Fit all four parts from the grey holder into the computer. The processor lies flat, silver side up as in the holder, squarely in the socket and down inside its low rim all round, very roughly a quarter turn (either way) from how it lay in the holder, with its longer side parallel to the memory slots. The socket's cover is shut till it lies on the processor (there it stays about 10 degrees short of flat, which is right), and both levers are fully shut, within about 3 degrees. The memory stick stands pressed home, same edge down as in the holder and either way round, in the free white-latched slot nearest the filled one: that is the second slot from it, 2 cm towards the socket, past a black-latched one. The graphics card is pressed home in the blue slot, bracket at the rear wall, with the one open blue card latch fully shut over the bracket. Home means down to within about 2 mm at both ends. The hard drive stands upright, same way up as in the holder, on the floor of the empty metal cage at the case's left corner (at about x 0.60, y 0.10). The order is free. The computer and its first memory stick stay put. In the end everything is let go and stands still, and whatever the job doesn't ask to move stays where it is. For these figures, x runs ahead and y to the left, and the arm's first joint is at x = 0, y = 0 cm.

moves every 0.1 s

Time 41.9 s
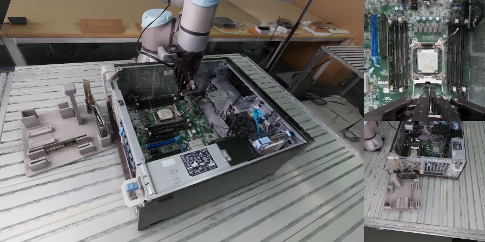C546 R517599370500600500459500591003

R562498528500500500494
R542514520
R525527512
R502527502
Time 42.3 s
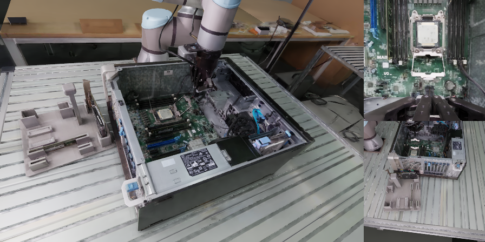C546 R529600376500600500459500591000

R485523495
R471515489
R463508485
R458503483
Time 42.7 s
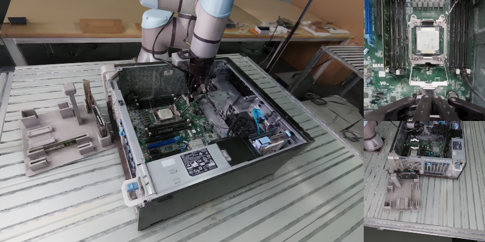C546 R524604373500600500459500591000

R456500482
R455499482
R455498482
R459503482
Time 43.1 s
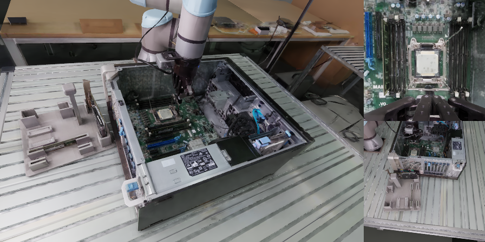C546 R513604369500600500459500591000

R462508484
R467513486
R471517487
R477519491
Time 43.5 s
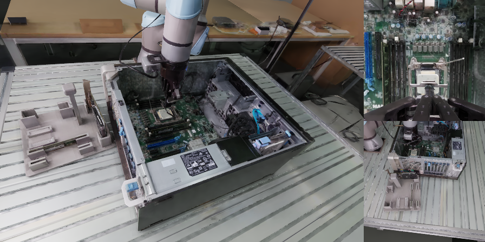C546 R505607365500600500459500591000

R482520493
R488518496
R492516497
R496511499
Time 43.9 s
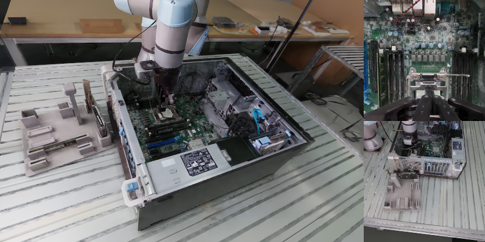C546 R502610364500600500459500591000

R498508500
R499505500
R500503500
R500502501
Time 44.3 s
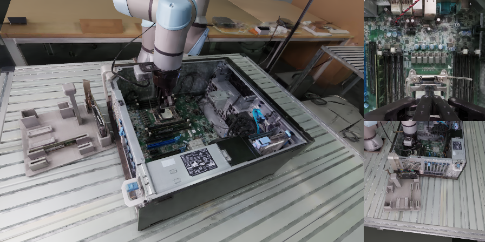C546 R501612363500600500459500591000

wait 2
R500495501
R500488500
R492480497506500503500
R483471493512500506500
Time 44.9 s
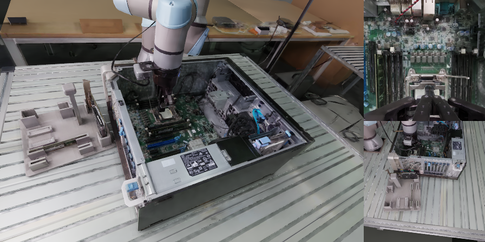C546 R501610364500600502459498591000

R468470489524500511500
R455470485535500515500
R453476495534500515500
R454481505531500513500
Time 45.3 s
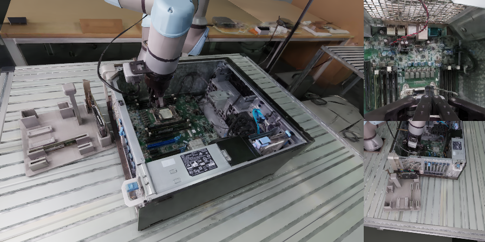C546 R492604361489596525461473588000

R467487518521499509500
R479492528513499506500
R498495529507500503500
R514498527503500502500
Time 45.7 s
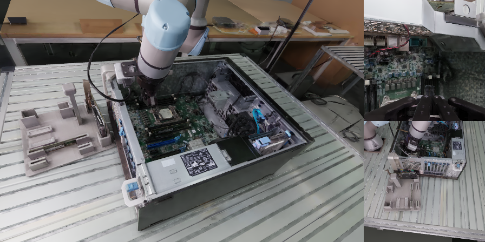C546 R486602366483591538462459583000

R527501524
R536504521
R539510519
R539516518
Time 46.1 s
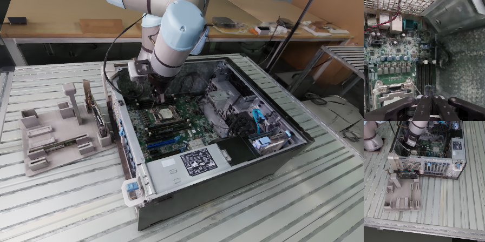C546 R493603372483591539463458583000

R535521516
R530524513
R524525511
R519524508
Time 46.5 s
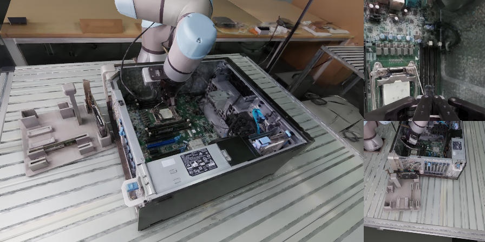C546 R500608375483591539463458583000

R513520506
R509517504
R506512502
R504507501
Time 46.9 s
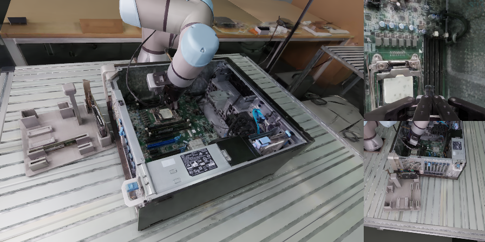C546 R503613376482591539463458583000

R502504501
R501502500
R501500500
hold
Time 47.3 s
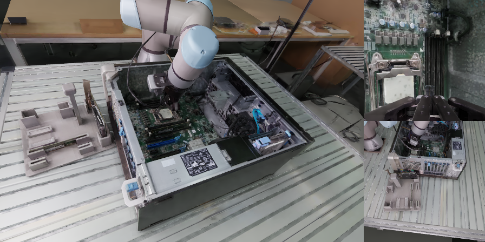C546 R503613377482591539463458583000

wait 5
R500494497
R501488494
R502472484495500497500
R503458476490500495500
R501442464474500488500
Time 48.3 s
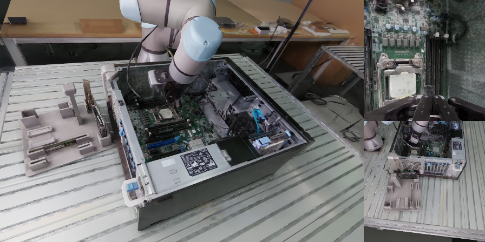C546 R504608374484592535462461584000

R499431455459500482500
R495427460462500484520
R492426468469499487520
R476433471480498493520
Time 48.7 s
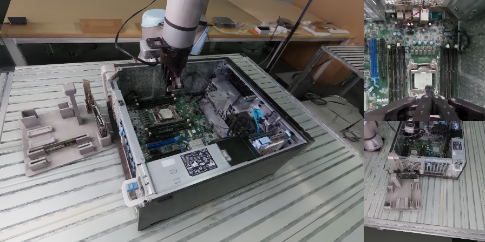C546 R504593365497599510459490591000

R463440471489497496520
R443445465494496498508
R429449460497496499500
R416460454499495500500
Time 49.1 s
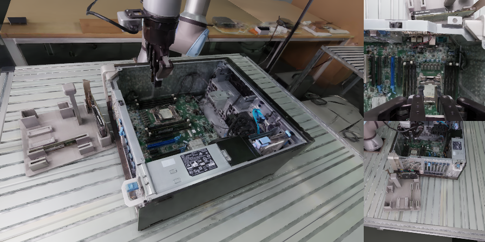C546 R492577355500600500456500590020

R407471450500494500500
R403492448500493500500
R402509448500493500500
R403528449500494500500
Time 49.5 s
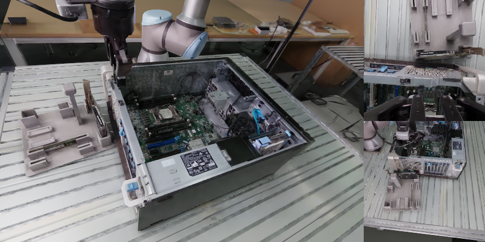C546 R470573343500600500452500588020

R406542450500494500500
R409552452500495500500
R412558453500495500500
R427561461500496500500
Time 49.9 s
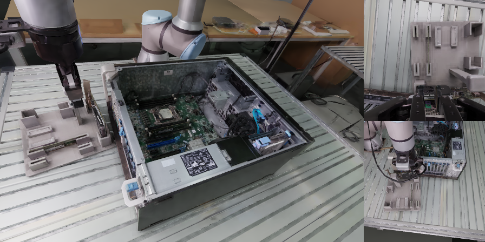C546 R449584330500600500448500585020

R441563469
R460555480
R475547488
R486532494
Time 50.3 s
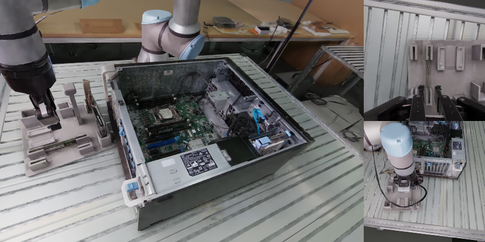C546 R438597324500600500446500584020

R493521498
R496513500
R498507500
R499505501
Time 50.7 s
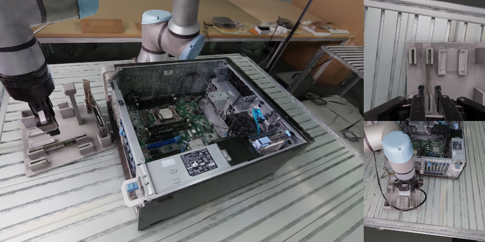C546 R437601323500600500446500584020

R499503501
hold
hold
hold
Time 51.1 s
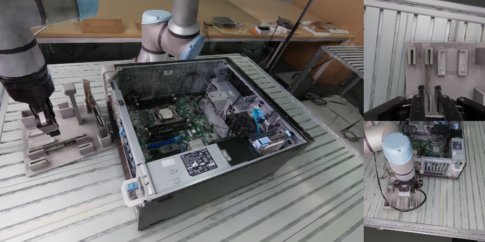C546 R437601324500600500446500584020

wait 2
R500504500
R500509500
R500523500
R500535500
R500541500
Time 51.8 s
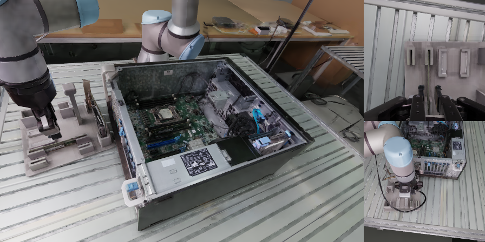C546 R437606324500600500446500584020

R500544500
R500537500
R500531500
R500521500500500500492
